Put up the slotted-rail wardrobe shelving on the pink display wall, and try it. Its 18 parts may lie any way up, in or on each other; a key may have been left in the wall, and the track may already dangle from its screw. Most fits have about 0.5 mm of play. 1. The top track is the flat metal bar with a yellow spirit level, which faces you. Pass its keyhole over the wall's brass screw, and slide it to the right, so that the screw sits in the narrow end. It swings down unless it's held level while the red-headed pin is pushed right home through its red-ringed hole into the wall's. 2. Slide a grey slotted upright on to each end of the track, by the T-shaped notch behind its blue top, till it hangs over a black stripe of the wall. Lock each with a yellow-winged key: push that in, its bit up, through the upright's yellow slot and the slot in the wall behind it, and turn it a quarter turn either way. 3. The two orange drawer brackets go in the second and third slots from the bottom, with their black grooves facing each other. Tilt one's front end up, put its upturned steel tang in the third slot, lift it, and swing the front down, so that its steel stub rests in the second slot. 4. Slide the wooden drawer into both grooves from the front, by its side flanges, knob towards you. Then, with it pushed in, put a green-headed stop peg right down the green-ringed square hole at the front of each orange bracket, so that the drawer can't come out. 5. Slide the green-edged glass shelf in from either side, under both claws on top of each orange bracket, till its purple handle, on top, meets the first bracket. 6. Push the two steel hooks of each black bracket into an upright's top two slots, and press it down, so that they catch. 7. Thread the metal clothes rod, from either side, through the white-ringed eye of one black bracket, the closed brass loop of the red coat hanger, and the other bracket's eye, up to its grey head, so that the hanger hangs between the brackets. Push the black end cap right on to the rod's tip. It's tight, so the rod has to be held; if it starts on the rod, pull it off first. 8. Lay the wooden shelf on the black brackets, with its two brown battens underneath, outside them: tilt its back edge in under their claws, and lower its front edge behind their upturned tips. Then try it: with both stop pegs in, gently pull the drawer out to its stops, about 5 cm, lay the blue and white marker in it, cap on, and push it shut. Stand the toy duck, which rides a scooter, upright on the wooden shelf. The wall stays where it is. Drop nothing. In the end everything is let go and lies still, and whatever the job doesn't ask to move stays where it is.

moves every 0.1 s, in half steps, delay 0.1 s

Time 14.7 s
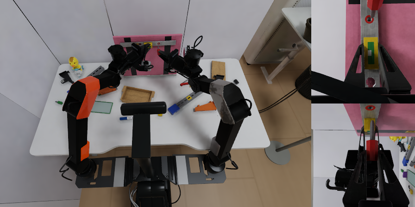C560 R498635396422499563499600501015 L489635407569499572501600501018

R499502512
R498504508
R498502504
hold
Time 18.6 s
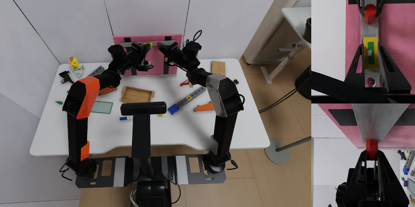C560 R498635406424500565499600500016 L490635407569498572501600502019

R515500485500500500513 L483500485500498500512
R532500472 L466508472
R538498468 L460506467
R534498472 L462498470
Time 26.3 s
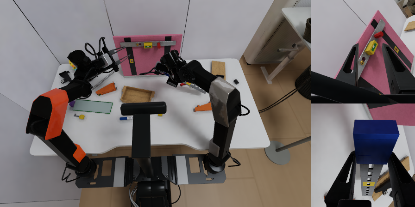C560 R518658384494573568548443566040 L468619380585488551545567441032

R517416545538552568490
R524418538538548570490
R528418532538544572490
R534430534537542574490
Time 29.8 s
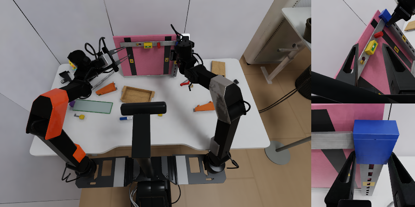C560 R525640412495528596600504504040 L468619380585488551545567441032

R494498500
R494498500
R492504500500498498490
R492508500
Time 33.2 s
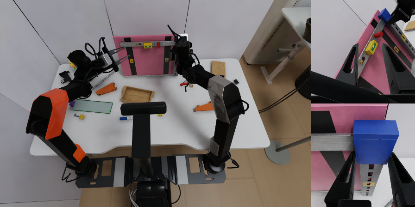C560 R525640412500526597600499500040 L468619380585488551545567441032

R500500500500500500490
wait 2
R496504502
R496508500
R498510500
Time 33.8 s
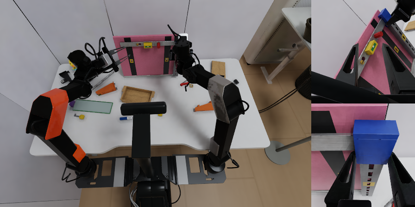C560 R525640412500526596600499500040 L468619380585488551545567441032

R496514500498498498490
R496518500
R496520500494498498490
R494518500
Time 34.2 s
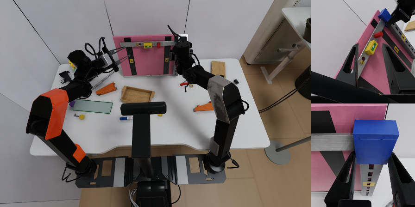C560 R525640412500525597600499500040 L468619380585488551545567441032

R490514499496496498490
R486510499496494498490
R482508499496492500490
R480506499496490500490
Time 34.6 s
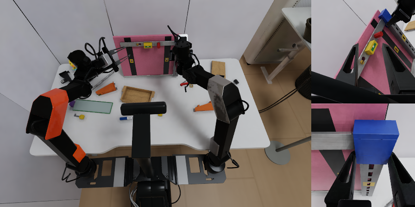C560 R525641412500526597600499500040 L468619380585488551545567441032

R474506498496490500490
R468506498498492500490
R462506500498492502490
R500500500500500500490
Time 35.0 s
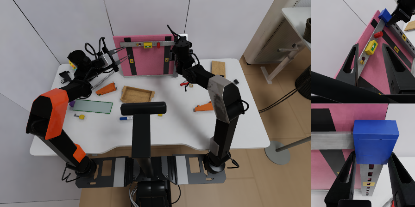C560 R525641412501527596600498500040 L468619380585488551545567441032

R500500500500500500490
R498500498
R496502500
R496502500
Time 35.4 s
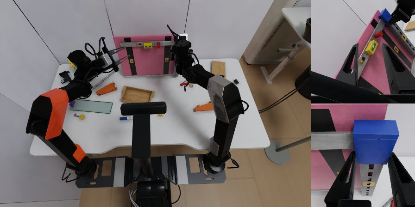C560 R525641412501527596600498499040 L468619380585488551545567441032

R496508500
R496512500
R496514500496498498490
R496518500
R492514500496496500490
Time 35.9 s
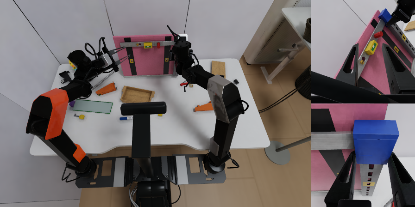C560 R525641412502526596600498499040 L468619380585488551545567441032

R488508499498494500490
R486504499498490500490
R482504501498488502490
R500500500500500500490
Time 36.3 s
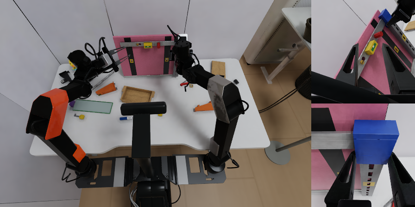C560 R525641412500527596600498500040 L468619380585488551545567441032

R500500500500500500490
hold
hold
R498504500
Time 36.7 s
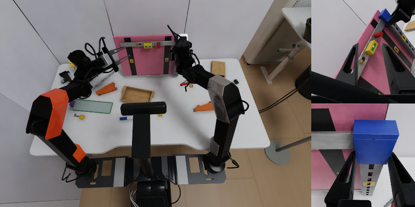C560 R525641412500527596600498500040 L468619380585488551545567441032

R502506500498496504490
R508508500498494506490
R510512501498494508490
R512514499496496508490
R510510499
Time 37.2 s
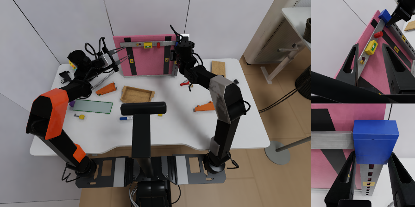C560 R525641412494527596600503505040 L468619380585488551545567441032

R510508499
R510504499
R508502498
R508500498
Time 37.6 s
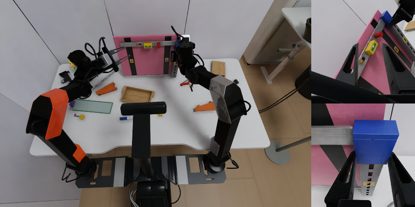C560 R525643412492528596600504507040 L468619380585488551545567441032

R508500498
R508500498
R506500498
hold
hold
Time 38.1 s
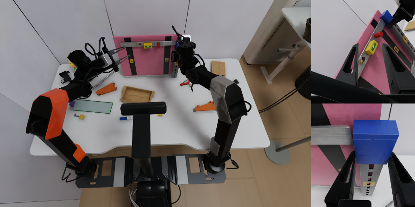C560 R525643412493529596600504506040 L468619380585488551545567441032

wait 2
R496500500502502500490
R492500498
R488500499
R486500499
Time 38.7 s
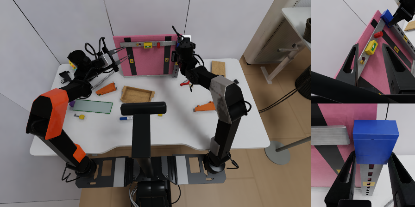C560 R526643411495528596600504504040 L468619380585488551545567441032

R488496501
R492492502
R494488502
R494490502
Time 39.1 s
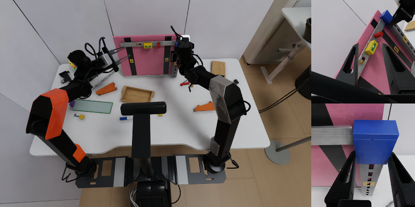C560 R525642411495528596600504504040 L468619380585488551545567441032

R494490502
R492490502
R492498502
R492504502502500498490
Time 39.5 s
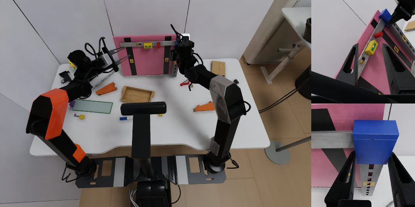C560 R525641411495528596600503504040 L468619380585488551545567441032

R490508499
R490512499
R486508499498498494490
R484504501499498490490
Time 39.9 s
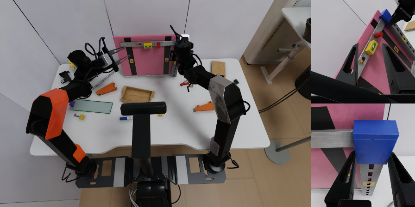C560 R525642411497527596600503502040 L468619380585488551545567441032

R478500501500496494490
R474500498
R472502498
R474500498
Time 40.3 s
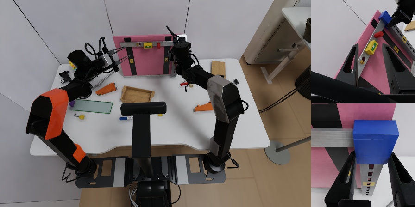C560 R522642411497527596600499503040 L468619380585488551545567441032

R474502498
R476502499
R472502498
R478502499
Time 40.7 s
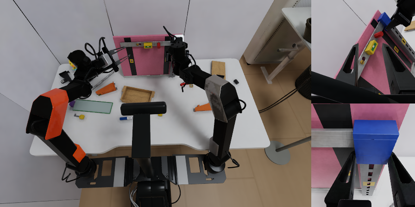C560 R520642411498527596600499502040 L468619380585488551545567441032

R482502499
R486502499
R486502499
R486502499
R486502499
R488500499
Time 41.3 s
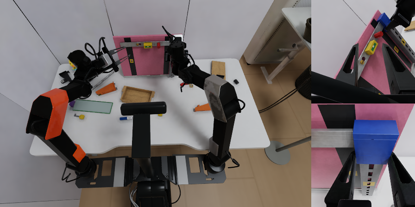C560 R519641411498527596600499502040 L468619380585488551545567441032

R488500497
R500500500500500500490
R500500500
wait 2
R494500500500500500514
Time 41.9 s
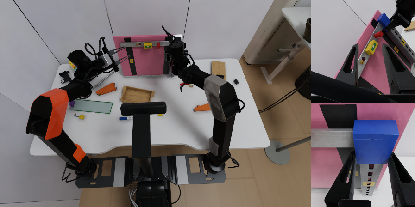C560 R519641411498527596600499502040 L468619380585488551545567441032

R488502501500502500510
R480502501500502500507
R486506501
R488508501
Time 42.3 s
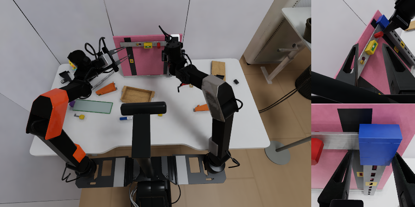C560 R515640411497526596600500503050 L468619380585488551545567441032

R488508501
R486510501
R486510501
R492512502
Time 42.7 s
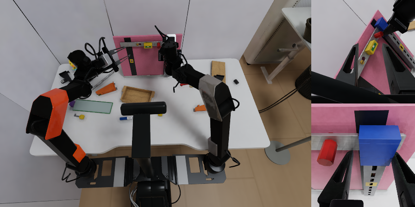C560 R510640411497526597600500503050 L468619380585488551545567441032

R500512504
R504512504
R502510502
R504510502
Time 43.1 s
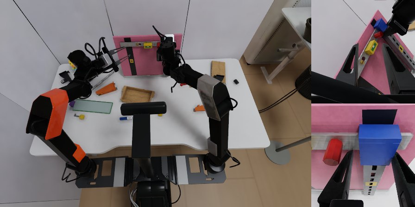C560 R509640411498526597600500503050 L468619380585488551545567441032

R504508502
R504510502
R506510502
R504508502
R504506502
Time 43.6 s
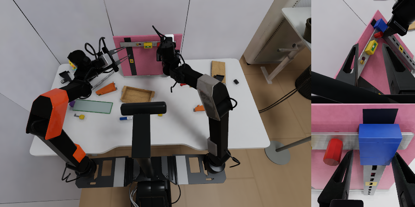C560 R509640411498526596600500502050 L468619380585488551545567441032

R504506502
R504504500
R504502500
R504498500
hold
R502496500502500500525
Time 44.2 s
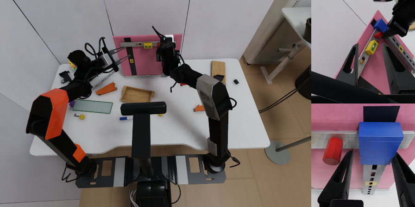C560 R509641411498527596600499502050 L468619380585488551545567441032

R502494500502500500525
R503490480502500500515
R504484460
R503480452
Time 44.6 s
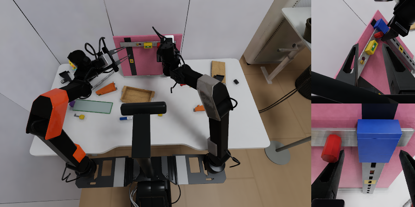C560 R510641409498527596600499502074 L468619380585488551545567441032

R499482456
R500492474
R499498490
hold
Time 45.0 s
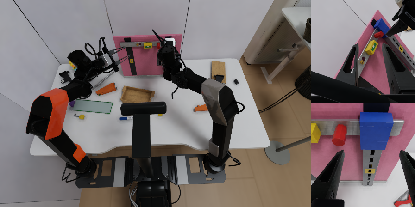C560 R510638403498526596600499503074 L468619380585488551545567441032

hold
hold
L485512517480496495528
L470526536461492490528
L444542557439482482517
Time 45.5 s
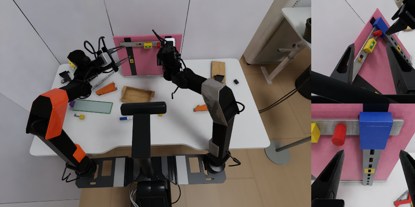C560 R510639403498526596600499502074 L466620382584491553547560435051

L428552568425474477500
L417560573420468473500
L415560571420466471500
L414564567422464467500
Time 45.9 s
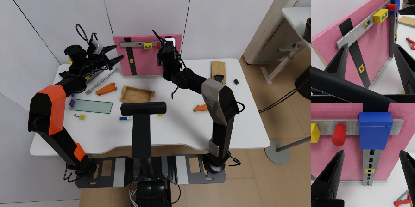C560 R510639403498526597600499502074 L452632395573511567567504426060

L414568563424460465500
L410572555426458465500
L411572547428456463500
L407572540430452462500
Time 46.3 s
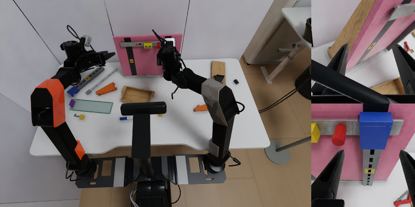C560 R510639403498526597600499502074 L437644405559532574577452459060

L408574532432450464500
L408574524432446464500
L409574516434444462500
L407572506438442462500
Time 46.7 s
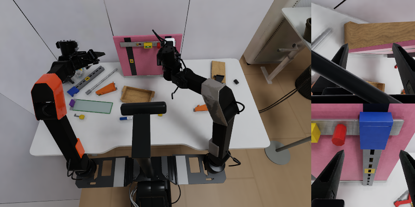C560 R510639403498526597600499502074 L422655409546550573567426508060

L406572500440440464500
L408570490442436466500
L409568484444434466500
L413564475444434466500
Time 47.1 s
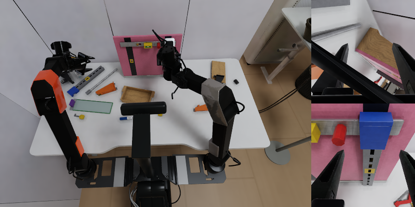C560 R510639403498526597600499502074 L406668408532569565531428562060

L412562469446432469500
L416560459448428471500
L419558453448426473500
L425552445449428475500
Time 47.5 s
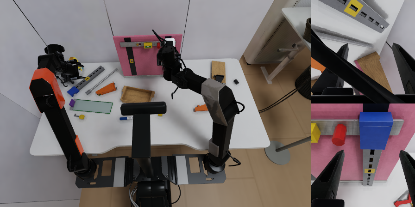C560 R510639403498526597600499502074 L390679400522584549478456587060

L425548443451426477500
L437542444457434481500
L447534449463442486500
L460524459473458490500
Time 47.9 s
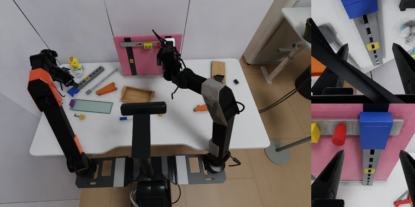C560 R510639403498526597600499502074 L378687390517594530433489574060

L470518470480472493500
L483510485490486497500
L492506496496494500500
hold
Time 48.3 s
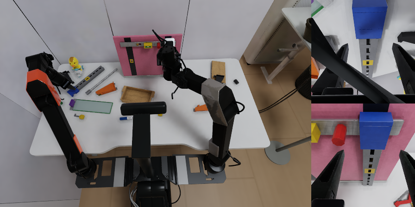C560 R510639403498526597600499502074 L374690385517596522422500562060

hold
hold
L502518502498500502500
L506538502496500504500
L510548503
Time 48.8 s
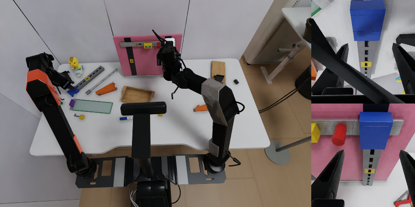C560 R510639403498526597600499502074 L373692385515596521421499561060

L514546505
L508526502500500500494
L504508500500500500494
L502498500502500500489
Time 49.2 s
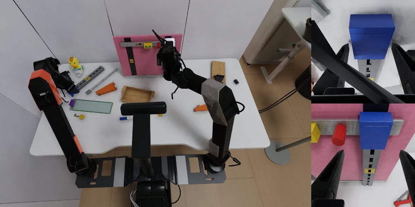C560 R510639403498526597600499502074 L374699386515597519421500561057

L502498500502500500492
L502498500500500500474
L502496500500500500478
L502498502500500500487
